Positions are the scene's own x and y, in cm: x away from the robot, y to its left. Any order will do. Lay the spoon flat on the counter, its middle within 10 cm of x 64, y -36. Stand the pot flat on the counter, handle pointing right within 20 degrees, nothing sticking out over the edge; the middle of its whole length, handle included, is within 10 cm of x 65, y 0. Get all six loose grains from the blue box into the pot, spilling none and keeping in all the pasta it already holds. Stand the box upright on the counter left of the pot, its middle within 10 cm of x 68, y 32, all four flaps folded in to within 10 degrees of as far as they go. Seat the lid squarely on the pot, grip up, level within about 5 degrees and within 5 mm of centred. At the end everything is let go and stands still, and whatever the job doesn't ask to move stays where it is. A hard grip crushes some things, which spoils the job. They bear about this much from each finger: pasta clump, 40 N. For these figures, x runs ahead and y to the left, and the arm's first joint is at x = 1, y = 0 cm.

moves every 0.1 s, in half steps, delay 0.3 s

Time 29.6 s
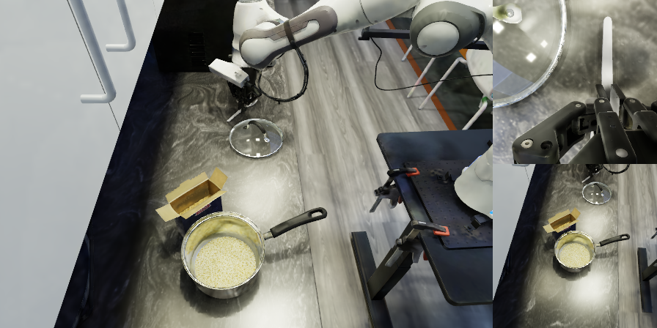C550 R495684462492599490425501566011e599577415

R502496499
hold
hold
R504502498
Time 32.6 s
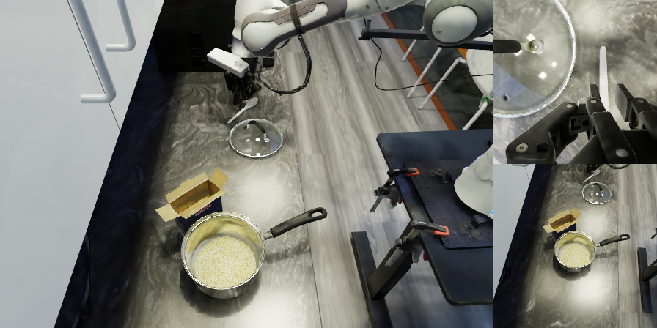C550 R492672454486598483424500565023e603570413

R520470408490508511507
R518470408490508511507
R518468408491508513507
R515470412491508513506
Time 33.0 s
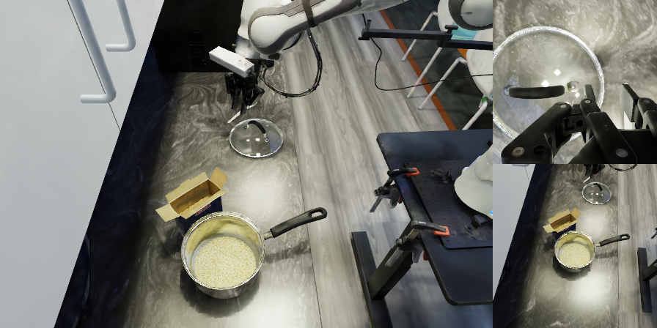C550 R493666439480595476425501567032e608561409

R517470411491506513508
R514470410491506513508
R514472415491506513508
R511474414491506513509
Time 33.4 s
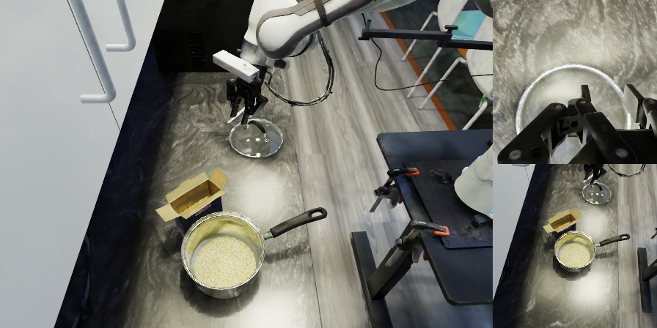C550 R493663425473592471427500569040e612555405

R511474414491508513507
R510476416491508513507
R508476415491506513508
R507478413491506513508
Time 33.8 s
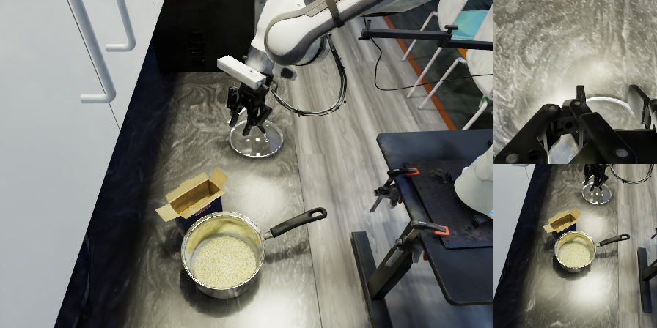C550 R493659410466587465429500570051e616550402

R506478416491506513506
R503480415491508513500
R501482416490508511500
R500484423490506511500
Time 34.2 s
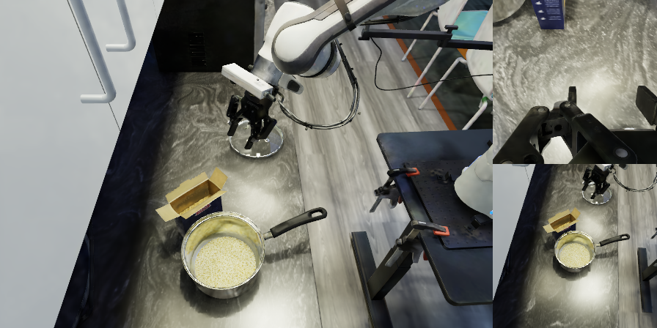C550 R493657396460583461430500572063e619547398

R499486445493506510500
R494492459495506509500
R491494467494506507500
R490496469496504506500
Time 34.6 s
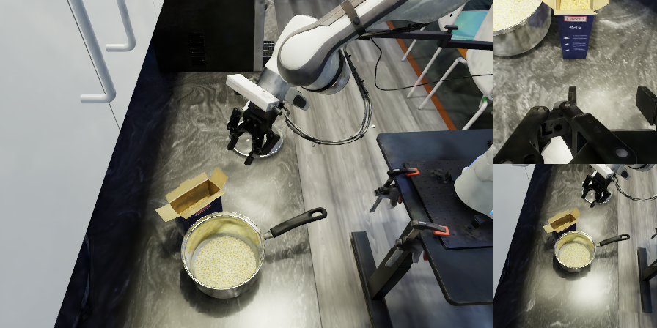C550 R493655382454577456432501573063e621546396

R489498472496504506500
R487500477496504506500
R487502482498504505500
R486504484
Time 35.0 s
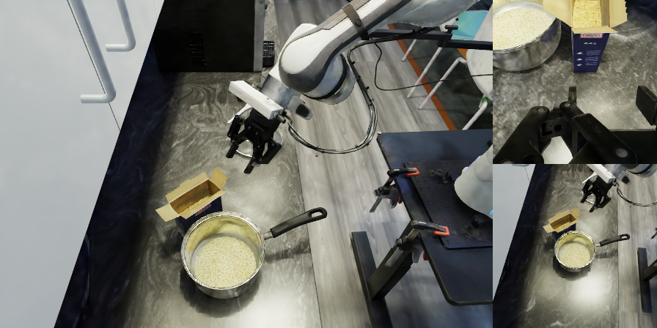C550 R493655375451574455433501574063e621545395

R484504485497504503500
R484504483
R483506488
R483504492
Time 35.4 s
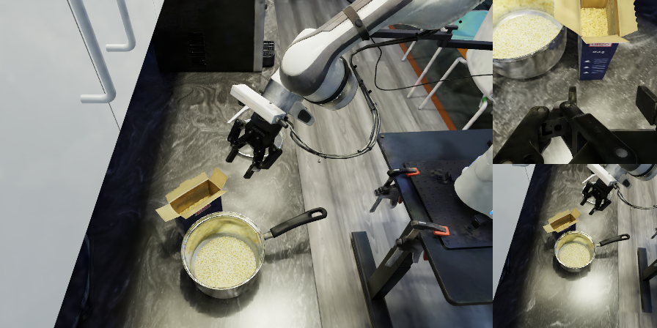C550 R493655372449573454433500574063e621545394

R484504498
R483502501
R483502501
R483502501
